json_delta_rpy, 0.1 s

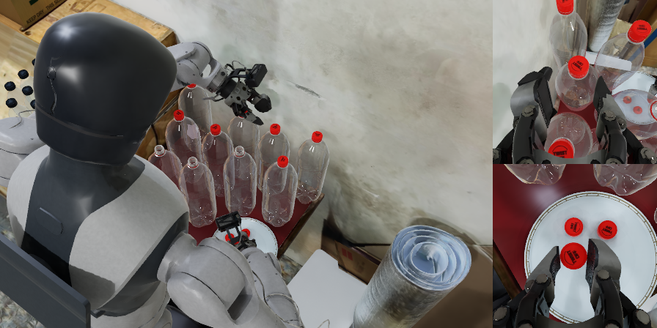R 270 -100 70, 40 60 -69, 83 -55 0, 29. L 530 -27 354, 15 -85 -50, -98 -17 0, 43. Camera -210 -459 1356, 47 31 -82, 55 -83 0

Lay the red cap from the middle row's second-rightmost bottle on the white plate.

{"right": {"position": {"x": -0.7, "y": 0.0, "z": -5.3}, "grip": 0.00}}
